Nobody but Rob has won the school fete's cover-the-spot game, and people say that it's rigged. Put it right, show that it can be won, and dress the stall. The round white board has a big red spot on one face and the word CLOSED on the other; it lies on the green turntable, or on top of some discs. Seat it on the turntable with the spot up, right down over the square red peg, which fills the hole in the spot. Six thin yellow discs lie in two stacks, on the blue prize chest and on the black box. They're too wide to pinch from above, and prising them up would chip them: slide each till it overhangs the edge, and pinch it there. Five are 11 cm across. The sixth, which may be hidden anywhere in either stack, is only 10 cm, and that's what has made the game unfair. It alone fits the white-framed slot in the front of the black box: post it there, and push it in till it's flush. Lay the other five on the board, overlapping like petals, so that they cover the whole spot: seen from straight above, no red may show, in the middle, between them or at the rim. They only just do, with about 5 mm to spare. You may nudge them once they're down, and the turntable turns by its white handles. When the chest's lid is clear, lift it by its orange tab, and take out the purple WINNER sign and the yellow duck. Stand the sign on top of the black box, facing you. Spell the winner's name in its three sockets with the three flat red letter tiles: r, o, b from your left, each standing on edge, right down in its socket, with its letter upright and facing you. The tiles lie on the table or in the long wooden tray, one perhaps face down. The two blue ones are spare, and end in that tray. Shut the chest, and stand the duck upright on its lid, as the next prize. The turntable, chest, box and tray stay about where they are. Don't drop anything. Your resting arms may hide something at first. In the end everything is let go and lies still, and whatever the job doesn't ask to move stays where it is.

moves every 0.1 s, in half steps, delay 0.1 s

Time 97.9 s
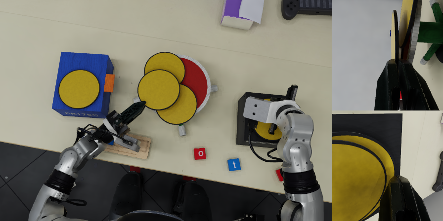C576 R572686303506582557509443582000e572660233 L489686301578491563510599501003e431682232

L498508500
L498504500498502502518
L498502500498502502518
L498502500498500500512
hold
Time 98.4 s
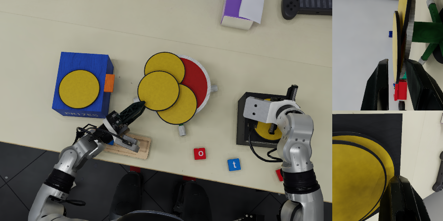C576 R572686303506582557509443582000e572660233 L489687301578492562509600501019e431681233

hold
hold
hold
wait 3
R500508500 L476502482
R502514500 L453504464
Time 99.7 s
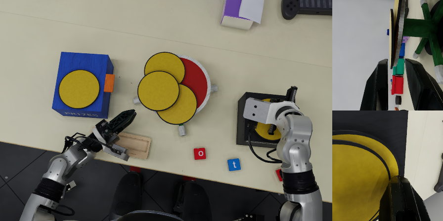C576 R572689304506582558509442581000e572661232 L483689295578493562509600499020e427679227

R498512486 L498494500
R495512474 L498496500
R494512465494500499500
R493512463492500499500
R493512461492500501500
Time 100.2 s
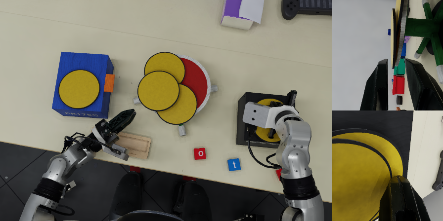C576 R572689301507580559508441580000e573661229 L482688295578492562510600500020e427679227

R493514461492500501500
R493514471492500503500
R493514481492500503500
R496514489492500503500
R496514491494500503500
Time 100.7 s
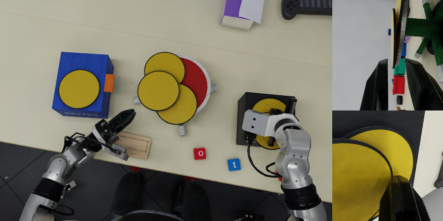C576 R572688297507581559508441580000e574661225 L482688295578492562510600500020e427679227

R498490498503498504500
R499464506511498502500
R494464479518498501500
R493470450526498499500
R487476429528496499500
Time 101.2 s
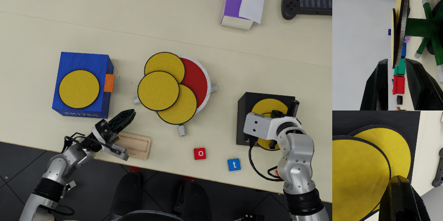C576 R572687293506579561508438578000e575661221 L482688295578492562510600500020e427679227

R486466458526496499500
R487464460528496499500
R491470449530496499500
R490476431530496497500
R493468459526496495500
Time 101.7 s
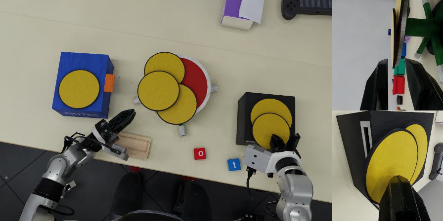C576 R570686278504569572508428569000e573663200 L482688295578492562510600500020e427679227

R495470472533496492500
R497482470542496495500
R496496456546496494500
R493490459547492492500
R491496463547492492514
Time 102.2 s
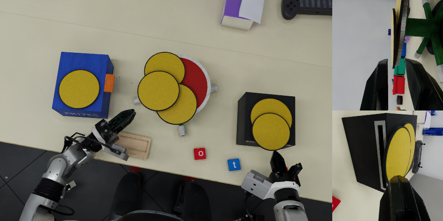C576 R569683268505547588507412547000e562667182 L482688295578492562510600500020e427679227

R492504467542492495506
R492506479528494497500
R490518488524494498504
R493522493526496499507
R493526493524496500505
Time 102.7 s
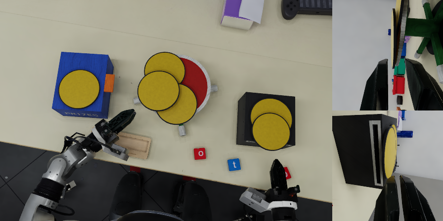C576 R569683264504521598502402521008e552669175 L482688295578492562510600500020e427679227

R491524496520494500511
R491522496520496500510
R493524495518496501505
R491524496518496501500
R491520497513496502500
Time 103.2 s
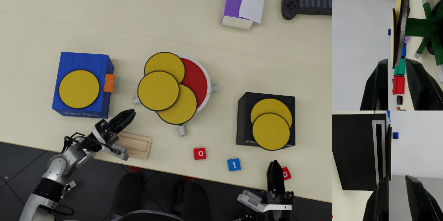C576 R569686264502503600499400503019e550673177 L482688295578492562510600500020e427679227

R491514496505498503500
R491508496
R491504496
R491504496
R491504496
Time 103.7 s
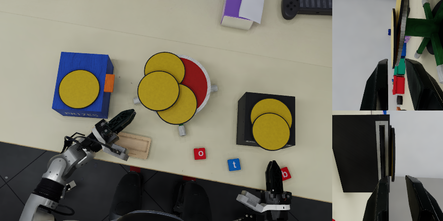C576 R569688264501499600499400499019e550674178 L482688295578492562510600500020e427679227

R493504497
R496502499
hold
hold
hold
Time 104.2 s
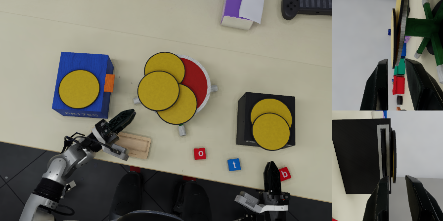C576 R568688263500499600500400499019e549674178 L482688295578492562510600500020e427679227

hold
R503500516
R505500528
R508500533
R507502527
R506502523500502500495
R505500519500502502495
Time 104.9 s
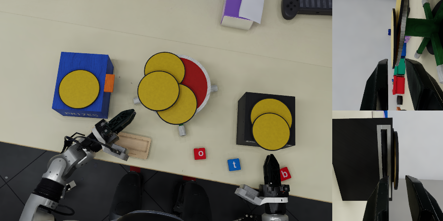C576 R568689268500500600500400500019e551677181 L482688295578492562510600500020e427679227

R505498519
R504498520
R504496520
R503498516
R504498509
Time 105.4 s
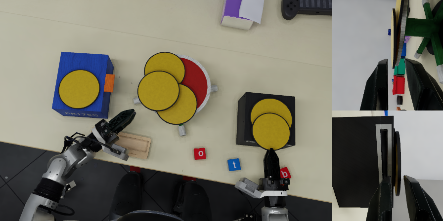C576 R568689272501500600500400500015e552678184 L482688295578492562510600500020e427679227

R503498506
R503496504502498500485
R503496504502498500485
R503494504
hold
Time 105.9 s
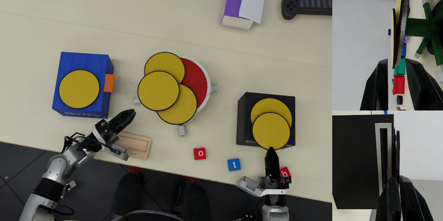C576 R569689272500500600500400500004e552678185 L482688295578492562510600500020e427679227

hold
hold
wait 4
R498486478
R496470456500502500498
R490464435
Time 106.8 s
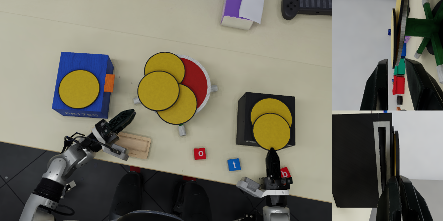C576 R569688271501501600500400501003e552677183 L482688295578492562510600500020e427679227

R485462429506502499498
R484468424506504501498
R489474449
R490492453
R491506451504502499498
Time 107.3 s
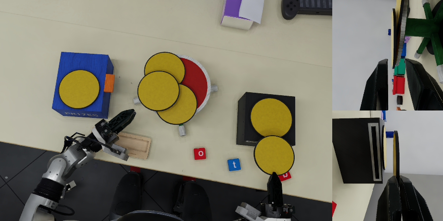C576 R567683256503500600500400500003e546668172 L482688295578492562510600500020e427679227

R491518449
R493528473
R496534491
R497538496
R495536497
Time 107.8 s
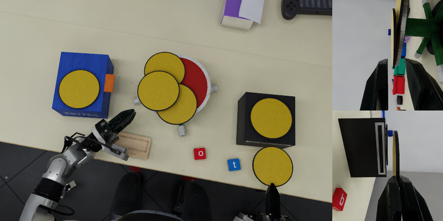C576 R567686250504498600499400498003e542667170 L482688295578492562510600500020e427679227

R495530497
R493526497
R495518497
R496512503
R496508509
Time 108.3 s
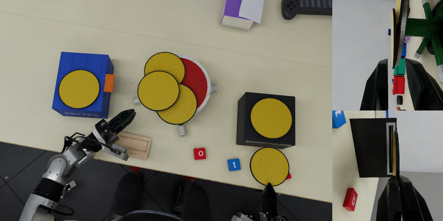C576 R567692250504499600499400499003e543670171 L482688295578492562510600500020e427679227

R496508513
R496508509
R496506503
R496506499
R496504499
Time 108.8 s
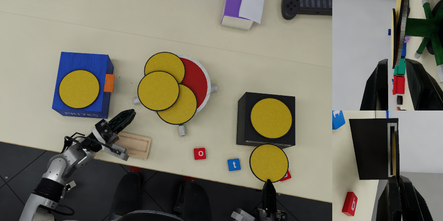C576 R567692252504499600499400499003e543671173 L482688295578492562510600500020e427679227

R496504499
R496504499
R496502499
R498502498
hold
hold
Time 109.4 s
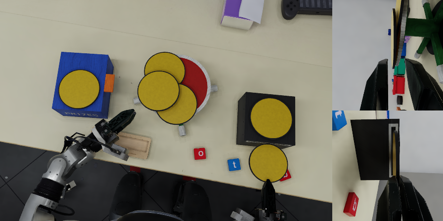C576 R566693252504499600500400499003e543671173 L482688295578492562510600500020e427679227

hold
R500502502
R499502508
R501500514
R501500518
R501498518
R503498518
R504498520
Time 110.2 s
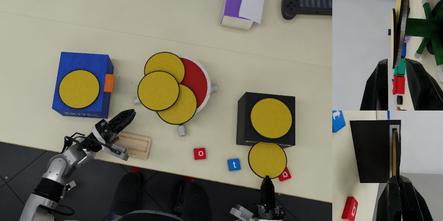C576 R566693255504499600499400499003e544673174 L482688295578492562510600500020e427679227

R502498514
R502498514
R503498516
R504498520
R504498520
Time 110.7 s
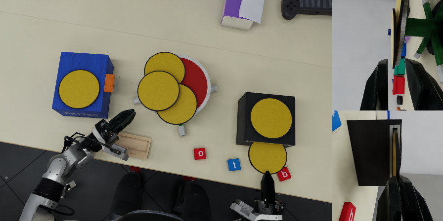C576 R566693258504499600499400499003e544674176 L482688295578492562510600500020e427679227

R504498520
R504498520
R503498518
R503498518
R504498520
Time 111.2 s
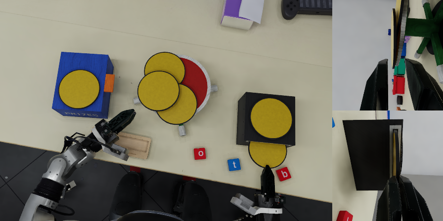C576 R567693262504499600499400499003e545676178 L482688295578492562510600500020e427679227

R502498514
R502498514
R503498516
R504498520
R504498520
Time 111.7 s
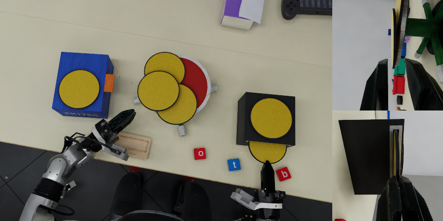C576 R567693265504499600499400499003e546677180 L482688295578492562510600500020e427679227

R504498520
R504498520
R502498514
R502500514
R503498518
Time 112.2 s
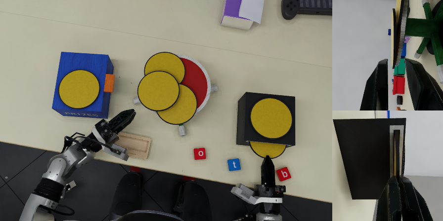C576 R567693268504499600500400499003e547679182 L482688295578492562510600500020e427679227

R504500520
R504500520
R504500520
R504500520
R502500514
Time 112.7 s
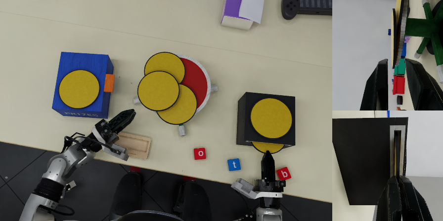C576 R568693271504499600500400499003e548680184 L482688295578492562510600500020e427679227

R501500508
R501498506
R501498506
R501500506
R501500504
hold
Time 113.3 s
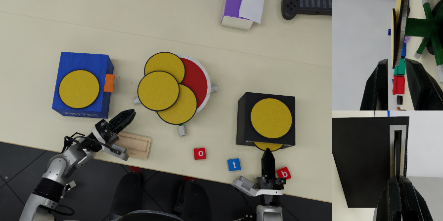C576 R568693272504499600500400499003e549681185 L482688295578492562510600500020e427679227

hold
hold
R500500502502498500514
R500500500502500500510
R500498500502500500506
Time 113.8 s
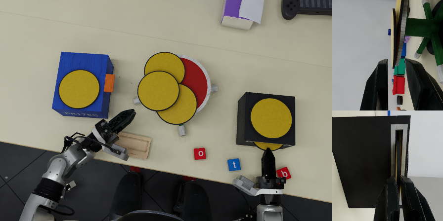C576 R568693272504500600500400500009e549681185 L482688295578492562510600500020e427679227

R498494500
R498496500
hold
R501498482486500501500
R502496463472500501500
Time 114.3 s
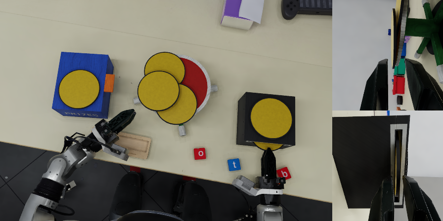C576 R568693272504500600500400500013e549680185 L482688295578492562510600500020e427679227

R503492469478500502500
R502488489492500501500
R504506501
R504522499
R504522499
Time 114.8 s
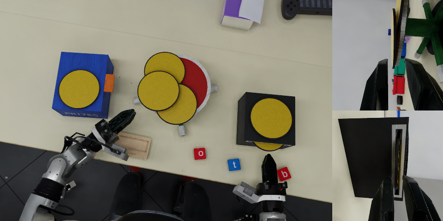C576 R568693268503511599501401511013e549677181 L482688295578492562510600500020e427679227

R502516500
R502506510
R502502520
R503502518
R505504515
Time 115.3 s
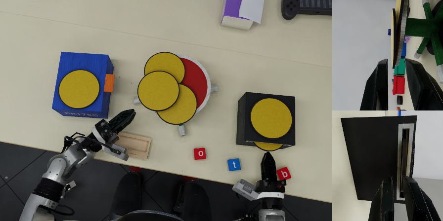C576 R568695270503510599501401510013e550679183 L482688295578492562510600500020e427679227

R504506513
R503504516
R502504512
R502504514
R505504515
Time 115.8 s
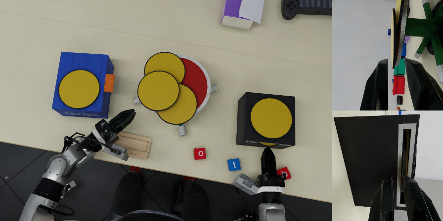C576 R568695273503511599501401511013e550680185 L482688295578492562510600500020e427679227

R504504513
R503504508
R503502504
hold
hold
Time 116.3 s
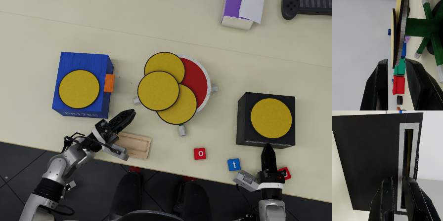C576 R569695275504511599501401511013e551680186 L482688295578492562510600500020e426678227

R498484476 L508492488494508513500
R495466452 L516484477490516524500
R497466458 L515482481491514520500
R500448498499502506500 L527478481489516516505
R505436526492506514500 L539474479481518518505
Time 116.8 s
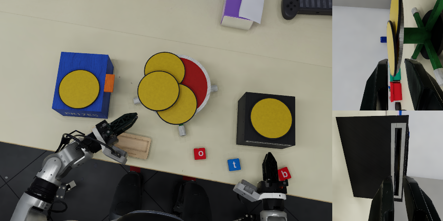C576 R568692269504513599501401513013e550677182 L484687292583505556497600495020e423675228

R506444523494508513500 L533476482486514513500
R505462528491510518500 L545478480479514510500
R509474537484514523500 L558478482475514509500
R506478535486512523500 L556476482477514506500
R504484534484512525500 L559486479473512509509
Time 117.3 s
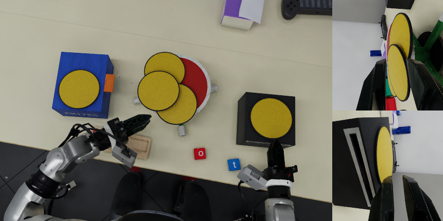C576 R569682277508521597514403520013e553680187 L494681288587520544486598483024e423672234

R504488536482512526500 L567492478472512511509
R505484538484512523500 L571492477473510511505
R507492537480512524500 L571506477472510513505
R507498539480514526500 L573514479470510515505
R509498537482514524500 L570518481473510517500
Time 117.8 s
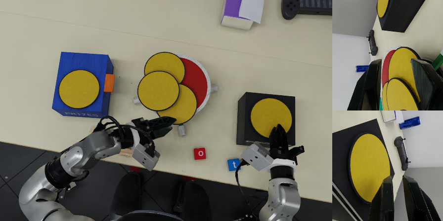C576 R570678285511533594533410528013e558683201 L509678284589534531476592468035e430674245

R511510541476516527495 L561536489487494517500
R515512550475518529495 L557550500501480518500
R516520556473520533500 L549564514515468518500
R516528554473522533500 L543564523521464517500
R514524534480516522500 L524548520519474513500
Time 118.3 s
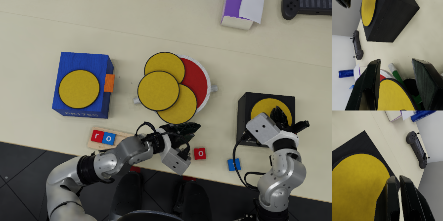C576 R570678297510550586556425537005e561681220 L522687282581546536469586460036e443679252

R514522534481516520500 L522550522519474513500
R512522543480516524500 L529556523521470513500
R511514539485514519500 L526544518518476511500
R509528541484512515495 L514542520518478511500
R510536553488508514495 L511542518518478511500
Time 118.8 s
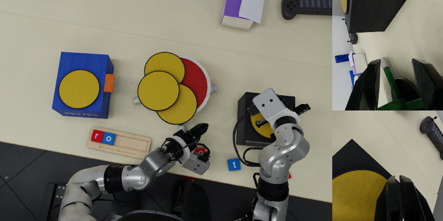C576 R572683305509563577571442539003e560677233 L528699286568548556469588463036e453685249

R506524544494506509500 L498534513513486506500
R502514520497502505500 L477520508511496504500
R499496508 L467504498506510501500
R496490509 L475490486504518497500
R496490509 L473488485504522497500
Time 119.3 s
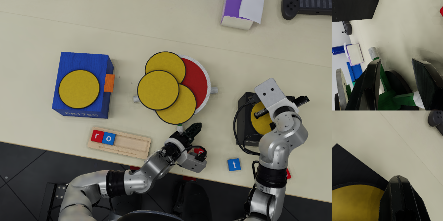C576 R573689310509568573576448539000e558675237 L524707287563547562466588467036e451685247

R496488509 L473488485503522495500
R497492507 L463488484501522496500
R498494502 L453488488501522496500
R498496502 L446486495501510496500
L446488504501498496500
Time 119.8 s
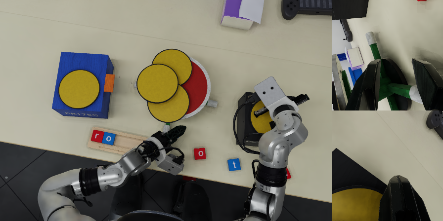C576 R573688311509567574575447539000e558674238 L512707285570548553461588473036e437680245

L446486514503486495500
L444486526503478495500
L441486535504472497500
L442488541504470497500
L443488547506474499500
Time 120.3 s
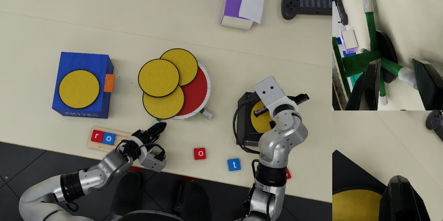C576 R573687311508566574575447539000e558674238 L499706289564547561466588467036e428676241

L446490550506480499500
L449492558504488499500
L457494556502494500500
L471494542
L480494536
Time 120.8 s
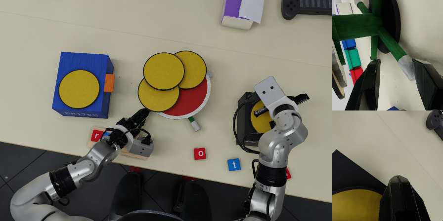C576 R573687311508566574575447539000e558674238 L488706299557547568470588464036e426672241

L484494535504496499500
L482494538504496499500
L485494531
L488494526504496499500
L490492526504494501500
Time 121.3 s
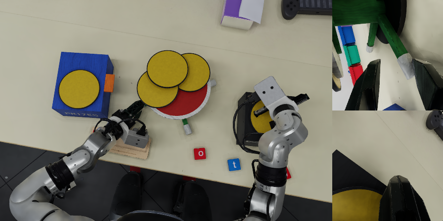C576 R573687311508566574575447539000e558674238 L486706304556546568471589464036e426671243

L490492526504494501500
L492492526504494499500
L492492526
L494492521
L497490515
